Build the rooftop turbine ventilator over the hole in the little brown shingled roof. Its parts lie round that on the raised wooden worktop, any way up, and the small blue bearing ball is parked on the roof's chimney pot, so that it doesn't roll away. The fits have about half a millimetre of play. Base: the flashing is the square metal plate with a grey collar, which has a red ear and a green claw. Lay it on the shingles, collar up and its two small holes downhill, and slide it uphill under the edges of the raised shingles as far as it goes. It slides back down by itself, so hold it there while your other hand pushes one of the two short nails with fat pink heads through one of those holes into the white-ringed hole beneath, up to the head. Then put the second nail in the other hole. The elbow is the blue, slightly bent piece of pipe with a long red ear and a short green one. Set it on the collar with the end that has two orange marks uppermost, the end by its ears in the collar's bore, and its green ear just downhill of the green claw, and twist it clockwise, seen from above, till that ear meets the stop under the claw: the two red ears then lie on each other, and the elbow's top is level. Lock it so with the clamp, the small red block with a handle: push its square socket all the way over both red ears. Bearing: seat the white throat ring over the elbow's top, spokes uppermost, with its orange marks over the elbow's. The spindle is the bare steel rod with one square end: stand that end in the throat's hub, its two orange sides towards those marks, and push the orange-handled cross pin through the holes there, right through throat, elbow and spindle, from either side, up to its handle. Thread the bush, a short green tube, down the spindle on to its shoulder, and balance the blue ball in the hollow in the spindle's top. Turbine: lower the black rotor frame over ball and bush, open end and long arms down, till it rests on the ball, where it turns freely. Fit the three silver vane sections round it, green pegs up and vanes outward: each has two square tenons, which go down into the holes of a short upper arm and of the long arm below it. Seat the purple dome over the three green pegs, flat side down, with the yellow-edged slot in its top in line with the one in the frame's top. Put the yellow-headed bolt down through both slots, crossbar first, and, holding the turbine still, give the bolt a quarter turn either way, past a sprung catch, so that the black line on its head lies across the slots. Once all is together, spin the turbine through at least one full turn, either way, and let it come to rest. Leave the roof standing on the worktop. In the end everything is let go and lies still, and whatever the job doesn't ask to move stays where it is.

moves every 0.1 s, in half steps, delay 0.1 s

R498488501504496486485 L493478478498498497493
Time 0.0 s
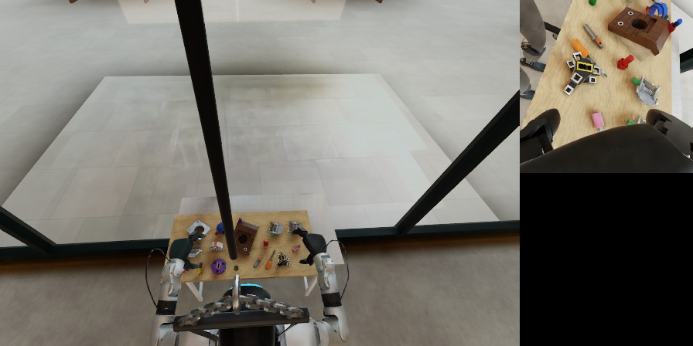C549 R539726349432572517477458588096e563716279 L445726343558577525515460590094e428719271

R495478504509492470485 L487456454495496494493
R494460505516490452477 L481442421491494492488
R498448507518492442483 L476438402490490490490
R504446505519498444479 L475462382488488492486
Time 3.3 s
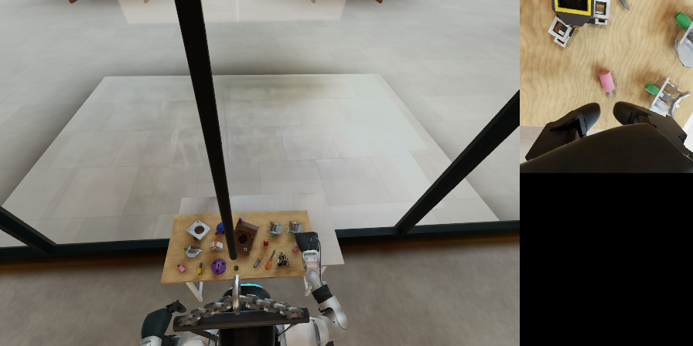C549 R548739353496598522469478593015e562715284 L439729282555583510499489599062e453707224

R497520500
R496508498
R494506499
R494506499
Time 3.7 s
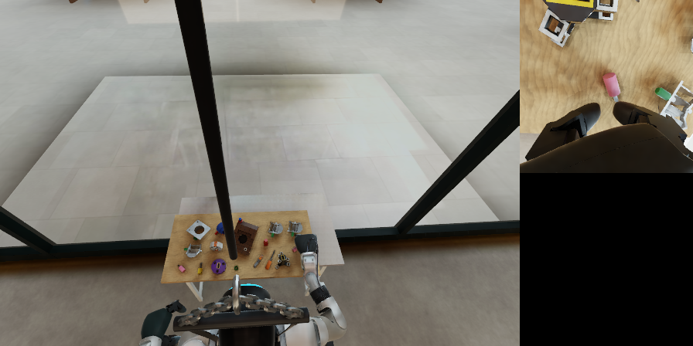C549 R548741353498598521469479593015e561716284 L439729282555583510499489599062e453707224

R494504499
R496502501
hold
hold
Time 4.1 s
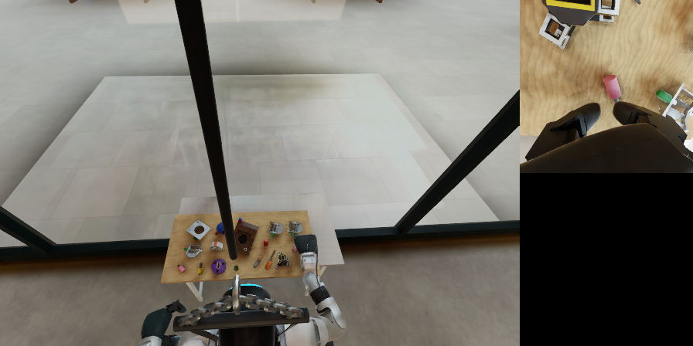C549 R548741353498598521469480593015e561716284 L439729282555583510499489599062e453707224

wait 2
R498502501
R500506500
R500508500
R500510500
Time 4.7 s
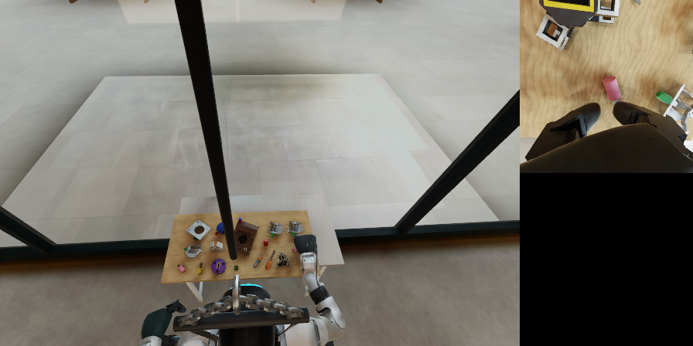C549 R548742354498598521469479593015e561716284 L439729282555583510499489599062e453707224

R499512498
R500512497
R500512497
R500514497
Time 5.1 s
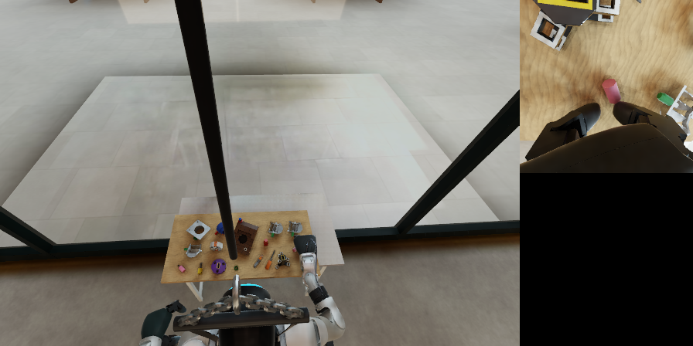C549 R548743354498597522469478593015e560717284 L439729282555583510499489599062e453707224

R499516496
R499518496
R499516496
R499518496
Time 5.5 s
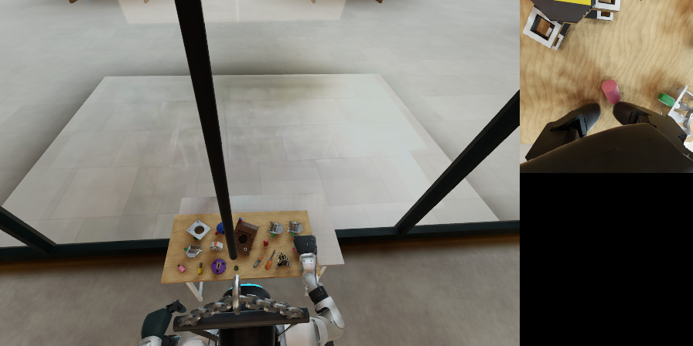C549 R548744354498597523469477592015e560717284 L439729282555583510499489599062e453707224

R500500500500500500500
R500500500
hold
hold
